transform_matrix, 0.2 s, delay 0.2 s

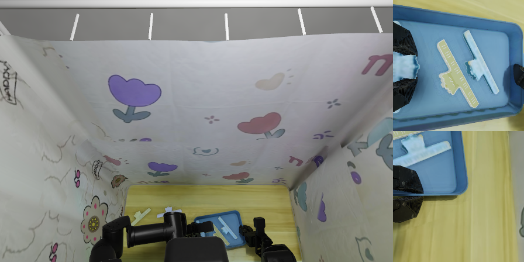R 275 -257 23, 51 28 -82, 17 -96 -22, 2. L 245 -46 18, 7 -41 -91, -99 -16 0, 35. Camera 76 -12 1446, 50 1 -87, 0 -100 -1
right matrix: 0.847 0.167 0.505 0.275 0.023 -0.960 0.279 -0.257 0.531 -0.224 -0.817 0.023; gripper: 0.002
left matrix: 0.148 -0.986 0.072 0.245 -0.896 -0.165 -0.412 -0.046 0.419 -0.004 -0.908 0.018; gripper: 0.035

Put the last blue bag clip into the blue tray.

right matrix: 0.847 0.167 0.505 0.275 0.024 -0.960 0.278 -0.257 0.531 -0.224 -0.817 0.023; gripper: 0.000
left matrix: 0.146 -0.987 0.066 0.241 -0.897 -0.160 -0.413 -0.047 0.418 0.001 -0.908 0.012; gripper: 0.000
